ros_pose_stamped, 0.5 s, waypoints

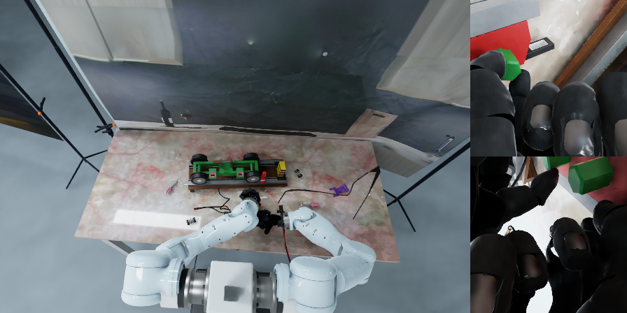R 335 -95 42, 38 48 -79, 23 -88 -42, 0, tips -11 -137 199, 4 -142 175, -6 -127 125, 12 -123 117, 18 -112 91. L 411 -72 59, 1 0 -100, 98 -17 1, 14, tips -2 134 207, 11 146 193, 4 121 123, 13 120 110, 29 119 94. Camera -91 -23 1274, 54 3 -84, 5 -100 0
right_pose: {position: {x: 0.3348, y: -0.0950, z: 0.0420}, orientation: {x: -0.943, y: -0.066, z: -0.221, w: 0.240}}
right_gripper: {position: 0.0000}
right_thumb: {thumb_x: -0.0110, thumb_y: -0.1369, thumb_z: 0.1985}
right_index: {index_x: 0.0041, index_y: -0.1419, index_z: 0.1753}
right_middle: {middle_x: -0.0065, middle_y: -0.1271, middle_z: 0.1246}
right_ring: {ring_x: 0.0123, ring_y: -0.1230, ring_z: 0.1167}
right_little: {little_x: 0.0183, little_y: -0.1121, little_z: 0.0912}
left_pose: {position: {x: 0.4114, y: -0.0715, z: 0.0587}, orientation: {x: 0.766, y: 0.643, z: 0.003, w: 0.002}}
left_gripper: {position: 0.0140}
left_thumb: {thumb_x: -0.0020, thumb_y: 0.1336, thumb_z: 0.2071}
left_index: {index_x: 0.0109, index_y: 0.1457, index_z: 0.1931}
left_middle: {middle_x: 0.0042, middle_y: 0.1208, middle_z: 0.1233}
left_ring: {ring_x: 0.0126, ring_y: 0.1198, ring_z: 0.1100}
left_little: {little_x: 0.0286, little_y: 0.1186, little_z: 0.0944}

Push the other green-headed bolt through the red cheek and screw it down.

right_pose: {position: {x: 0.3348, y: -0.0949, z: 0.0421}, orientation: {x: -0.944, y: -0.066, z: -0.220, w: 0.238}}
right_thumb: {thumb_x: -0.0116, thumb_y: -0.1370, thumb_z: 0.1986}
right_index: {index_x: 0.0040, index_y: -0.1421, index_z: 0.1755}
right_middle: {middle_x: -0.0066, middle_y: -0.1271, middle_z: 0.1245}
left_pose: {position: {x: 0.4111, y: -0.0724, z: 0.0562}, orientation: {x: 0.839, y: 0.543, z: 0.003, w: 0.004}}
left_gripper: {position: 0.0000}
left_little: {little_x: 0.0284, little_y: 0.1187, little_z: 0.0942}
